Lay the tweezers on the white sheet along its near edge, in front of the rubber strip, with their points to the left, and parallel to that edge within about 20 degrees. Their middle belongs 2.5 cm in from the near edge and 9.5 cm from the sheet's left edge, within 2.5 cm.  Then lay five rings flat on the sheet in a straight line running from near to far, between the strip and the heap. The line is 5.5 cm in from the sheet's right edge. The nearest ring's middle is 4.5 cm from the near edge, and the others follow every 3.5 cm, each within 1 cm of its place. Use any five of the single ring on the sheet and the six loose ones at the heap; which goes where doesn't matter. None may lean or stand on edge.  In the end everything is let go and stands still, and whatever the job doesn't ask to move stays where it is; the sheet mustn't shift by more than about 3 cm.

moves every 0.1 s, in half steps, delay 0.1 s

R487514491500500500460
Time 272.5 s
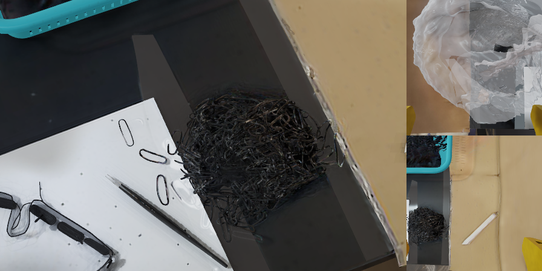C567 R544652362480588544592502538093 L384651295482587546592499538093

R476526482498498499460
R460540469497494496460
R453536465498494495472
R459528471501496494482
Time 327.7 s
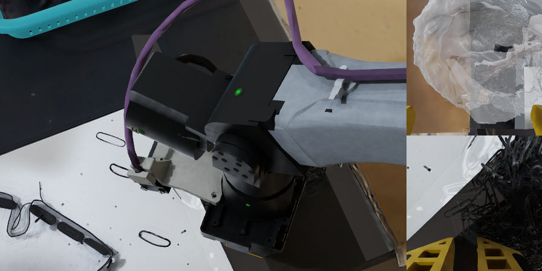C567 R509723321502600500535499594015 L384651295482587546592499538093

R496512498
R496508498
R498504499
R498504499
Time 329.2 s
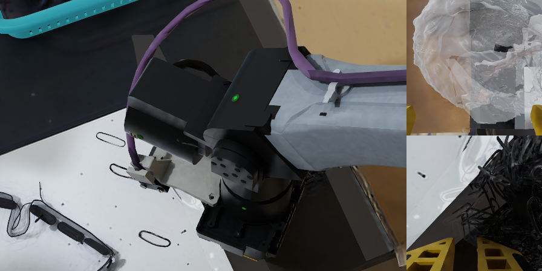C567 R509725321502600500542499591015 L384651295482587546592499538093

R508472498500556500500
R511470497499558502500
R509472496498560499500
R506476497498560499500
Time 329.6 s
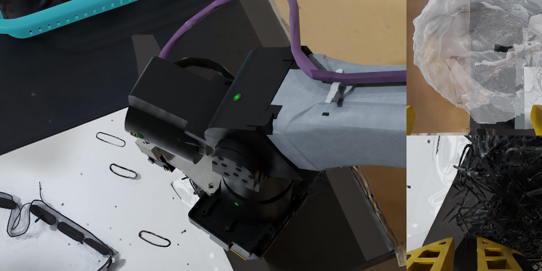C567 R509724321501600500564499577015 L384651295482587546592499538093

R502484496498544499500
R499488497499528502500
R497490496499514502500
R496496495499508502500
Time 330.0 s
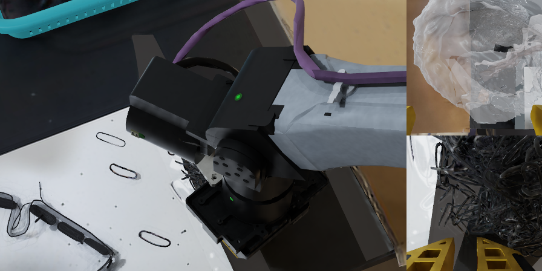C567 R509724320502600500578499563015 L384651295482587546592499538093

R496502495
R495504497
R496506498
R496508498
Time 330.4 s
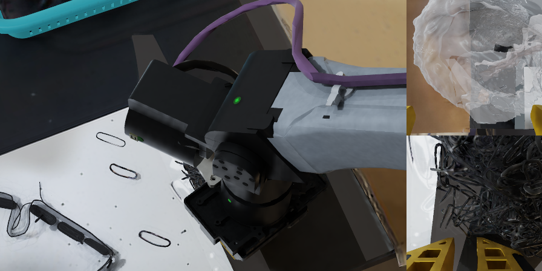C567 R509724320501600500579499561015 L384651295482587546592499538093

R496506498
R496504498
R497504496
R499504497
R499504497
R500504496
R500504496
R500504496
R500504496
R500504496
R500504496
R501502498
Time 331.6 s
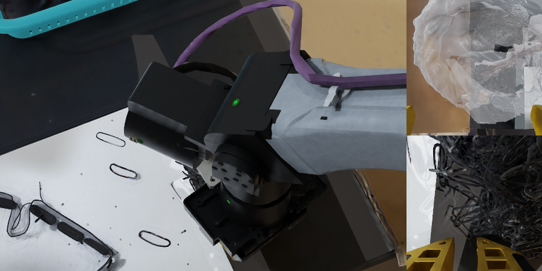C567 R509725320502600500580499560015 L384651295482587546592499538093

hold
hold
R501504498
R501508498
R501508498
R501510498
R501508498
R501508498
R501508498
R501508498
R501508498
R501508498
R501508498
R501508498
R501508498
R501508498
R501508498
R501508498
R501508498
R501508498498500499495
R501508498498500499495
R501508498
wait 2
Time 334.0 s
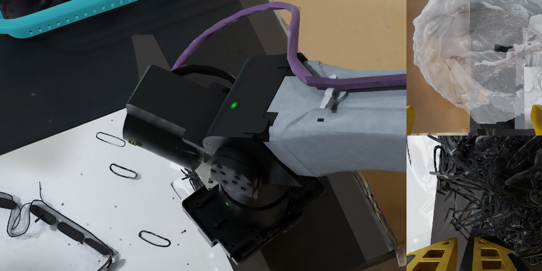C567 R509726320501600500580499561010 L384651295482587546592499538093

R503502499
R504504497
R503504499
R504506497
R504506497
R504506497
R504504497
R504506497
R504506497
R504506497
R504504497
R504504497
R504504497
R504506497
R504504497
R504504497
R504506497
R504508497
R504508497
R504508497
R504508497
R504508497
R504508497498500499495
R504508497498500499495
R502508496496500498495
R502506496
R504506497
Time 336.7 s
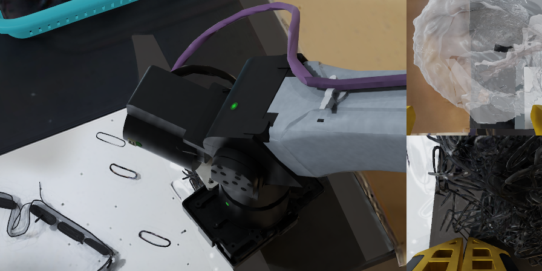C567 R509726320502600501579498561000 L384651295482587546592499538093

R504506497
R505506496
R504506497
R505506496
R505506496
R505506496
R505506496
R505506496
R505506496
R505506496
R505506496
R505506496
R505508496
R505508496
R505500496
R505494496
R505494496
R502494496
R502494496498500499514
R502494496498500499514
R502496496498500499511
R505496498
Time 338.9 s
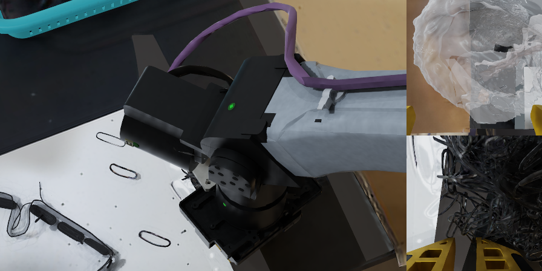C567 R508726320501600500579499561014 L384651295482587546592499538093

R506494501
R506494501
R506496501
R506496501
R506496501
R506496501
R506496501
R506496501
R506496501
R506496501
R506496501
R506496501
R506496501
R506496501
R506496501
R506494501
R506494501
R506494501499502497508
R506494501499502497508
R508494502
R512494504
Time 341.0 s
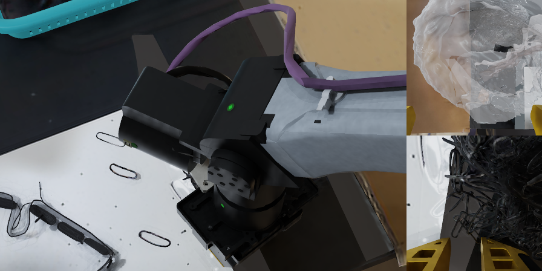C567 R507725319500600499579501561021 L384651295482587546592499538093

R512494504
R512494504
R512494504
R512494504
R512494504
R512494504
R512494504
R512494504
R512494504
R512494504
R512494504
R512494504
R512494504
R512494504
R512494504
R512482504
R512472504
R519466508
R525462513
R521462511
R517464511
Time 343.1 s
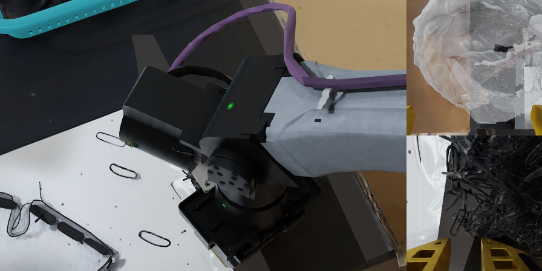C567 R508725319501600498579500561022 L384651295482587546592499538093

R505472507
R496476507
R494478506
R493484508
R492488507
R490492506
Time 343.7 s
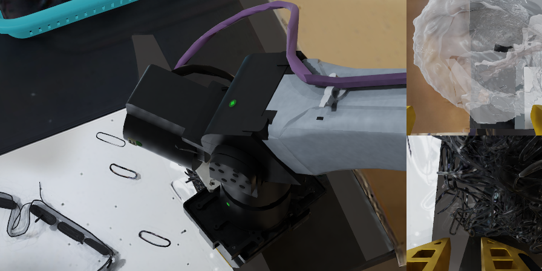C567 R509725319502600498580500560022 L384651295482587546592499538093

R490498506
R491500509
R493496510
R494494511
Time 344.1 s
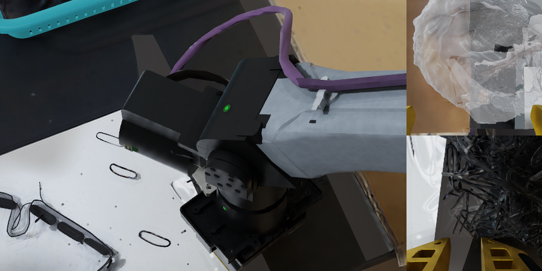C567 R509726318503600497579499561022 L384651295482587546592499538093

R495494509
R495494509
R495494509
R497494510
R497494510
R497494510
R495494509
R495494509
R495494509
R495494509
R495494509
R493494512
R494494515
R493494517
R490494518
R491494516
R494494515
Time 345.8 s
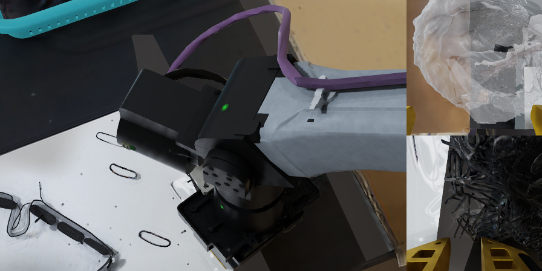C567 R508726319502600498579500561022 L384651295482587546592499538093

R496494512
R496494512
R496494512
R496494512
R498494512
R499494511
R500494509
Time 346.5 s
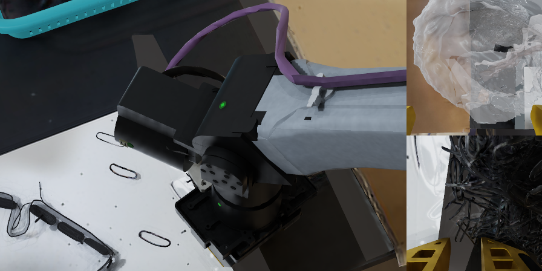C567 R507726319502600498580500560022 L384651295482587546592499538093

R499494506
R499494506
R499494506
R499494506
R499494506
R500496504
R503496504
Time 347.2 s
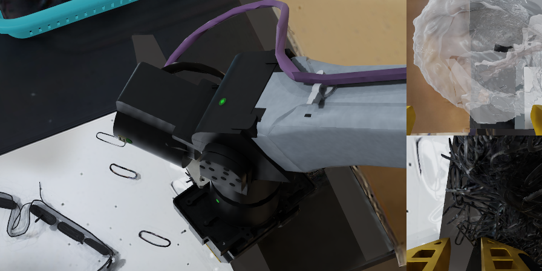C567 R507726320501600499580500560022 L384651295482587546592499538093

R504498500
R504498500
R504500497
R504500497
R504500497
R504500497
R504498497
R504500497
R504500497
R504502497
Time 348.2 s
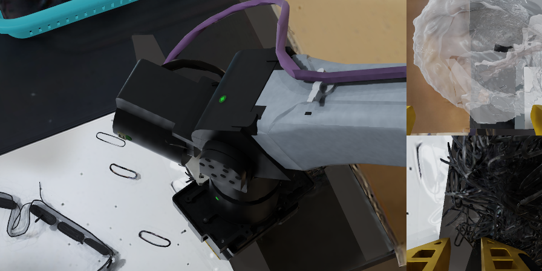C567 R507725321501600500580499560022 L384651295482587546592499538093

R504506497
R504508497
R504508497
R503508499
R504506497
R504506497500498500495
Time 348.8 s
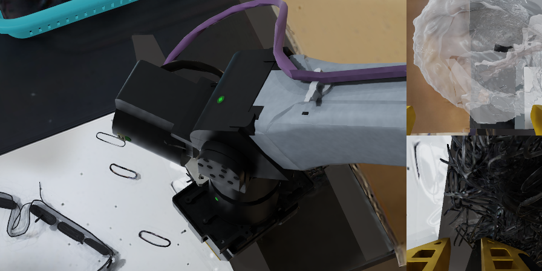C567 R507726321502600499580499560022 L384651295482587546592499538093

R504504497500498500495
R504504497500498500492
R504504497500498500493
R504506497500498500494
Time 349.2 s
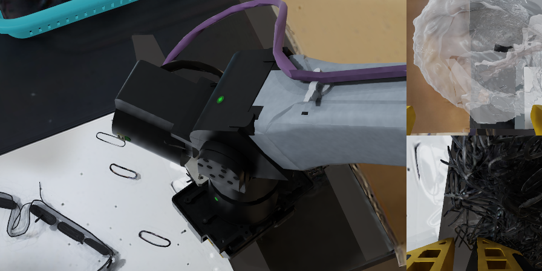C567 R507726321502600500580499560015 L384651295482587546592499538093

R504504497500498500495
R505504496498498499495
R506504497498500499495
R506504497
